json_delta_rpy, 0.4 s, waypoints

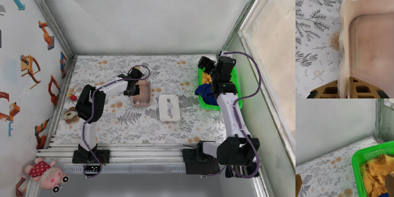R 404 -346 316, 92 -15 -36, -26 -93 -26, 93. L 396 88 44, 34 -1 -94, -1 -100 1, 4. Camera -164 -1 952, 49 -1 -87, -1 -100 1

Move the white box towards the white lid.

{"right": {"position": {"x": 0.0, "y": -0.1, "z": 0.4}, "rotation": {"roll": 0.0, "pitch": -0.1, "yaw": 0.0}}, "left": {"position": {"x": 5.0, "y": -1.4, "z": 1.0}, "rotation": {"roll": 0.3, "pitch": -1.6, "yaw": 0.0}, "grip": 0.00}}
